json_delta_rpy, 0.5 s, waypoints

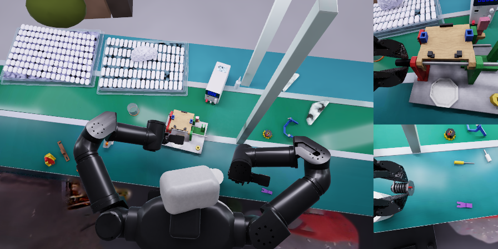R 246 -260 134, 18 -19 -97, -96 19 -21, 27. L 482 154 106, 51 -1 -86, -85 14 -50, 18. Camera 49 -5 1389, 34 2 -94, 5 -100 0

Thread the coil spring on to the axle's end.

{"right": {"position": {"x": 10.8, "y": 2.5, "z": 13.8}, "rotation": {"roll": -0.4, "pitch": -2.7, "yaw": 2.0}, "grip": 0.00}, "left": {"position": {"x": 0.0, "y": -0.1, "z": 0.0}, "grip": 0.00}}
